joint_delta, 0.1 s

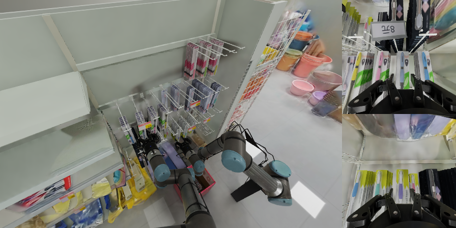R joints 129 -35 104 -235 -131 9, 582 57 678, 98 -6 -18, 6 100 -1, 58. L joints 66 -90 135 -214 -69 -4, 586 333 947, 98 -6 -17, 6 100 0, 56. Camera 70 433 1690, 58 -34 -74, -50 -86 0

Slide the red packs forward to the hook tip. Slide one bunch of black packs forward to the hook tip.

R517493524485484506499 L480464534504520496501
